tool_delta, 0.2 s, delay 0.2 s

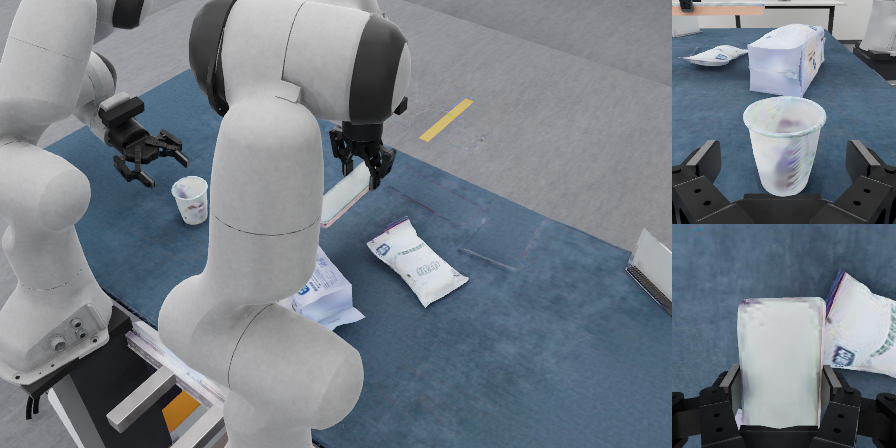R 50 804 982, 1 100 -1, 80 -1 -60, 51. L -353 876 1081, 74 26 -62, -64 0 -77, 85. Camera 963, 0 69 73, 100 0 0

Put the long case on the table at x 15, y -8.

R378463500500501460460 L500500500
